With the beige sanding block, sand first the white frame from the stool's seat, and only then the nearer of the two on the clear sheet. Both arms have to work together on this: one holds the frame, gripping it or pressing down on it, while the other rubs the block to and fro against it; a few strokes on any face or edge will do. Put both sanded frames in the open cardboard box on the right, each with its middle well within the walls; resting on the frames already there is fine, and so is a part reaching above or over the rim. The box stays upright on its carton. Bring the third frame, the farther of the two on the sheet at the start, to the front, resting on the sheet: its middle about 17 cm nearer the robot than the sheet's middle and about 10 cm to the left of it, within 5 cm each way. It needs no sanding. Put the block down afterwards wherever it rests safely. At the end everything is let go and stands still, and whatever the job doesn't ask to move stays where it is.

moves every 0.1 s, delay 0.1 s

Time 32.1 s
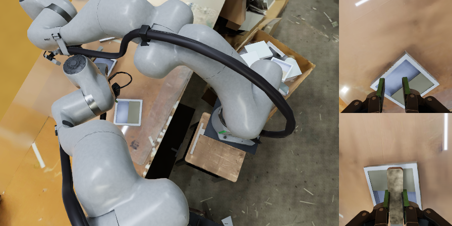C577 R404736367528594478419535547023e491638336 L433732320503600498576499565032e477611226

R473487524506487500490 L491503539524544513500
R478480522507492502490e489566498 L493505545526543509500
R485477518507496501490 L492509550526543507500
R494480513506498499490 L492512553526541503500
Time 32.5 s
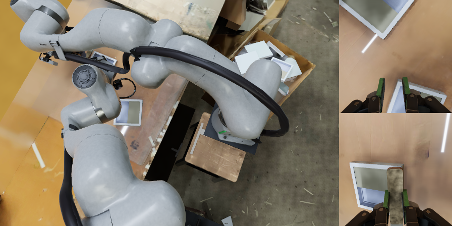C577 R397738370529594482414534537023e486657336 L431732334494597525597499526032e473612225

R501486509505499497490 L492514556526540500500
R504490506504499496490 L491512556524535497500
R502491504504499497490 L490510555523531495500
R500491503503500498490 L490508550520525494500
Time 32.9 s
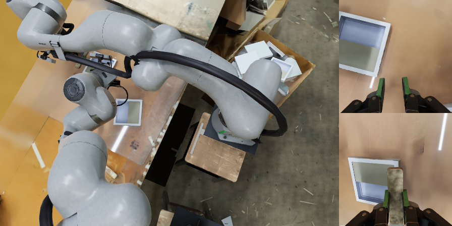C577 R397736372529594484413533537023e486662336 L430735346505590544599500489032e460621223

R499492502 L492507544517521494500
R500494502 L495506534513516494500
R500497502 L496504526509512495500
R501499502 L498502517506508496500
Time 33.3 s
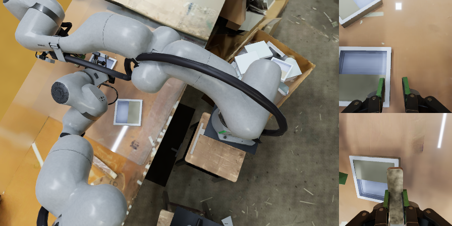C577 R396734373529595487413532537023e486664335 L427737358521580557594501465032e448638221

L498501510503505498500
L499499505501503498500
L500499502
hold
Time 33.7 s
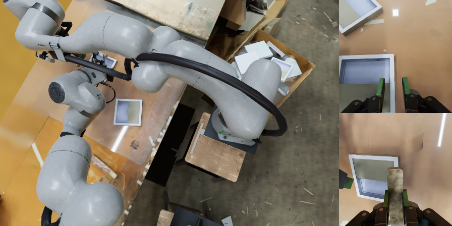C577 R397733373530595488413532538023e486664335 L426738361524577559592501462032e446644222

hold
hold
hold
hold
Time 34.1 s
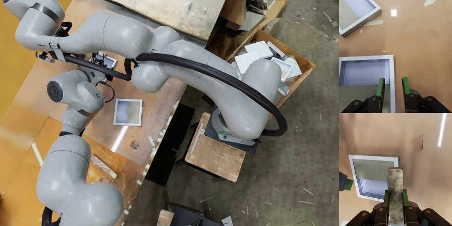C577 R397734373530595488413532538023e486664335 L427737362525577559592500461032e446644222

hold
R499498499
R499498499
R498498500
